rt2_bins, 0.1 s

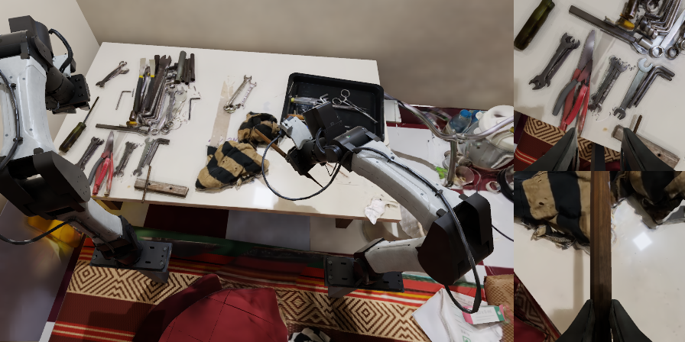R 258 -98 160, 33 45 -83, 77 -64 -4, 12. L 292 443 269, 30 12 -95, 39 -92 0, 30. Camera -183 -30 863, 49 2 -87, 8 -100 2

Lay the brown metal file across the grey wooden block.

0 125 138 127 127 129 126 255 128 128 128 128 128 128 174
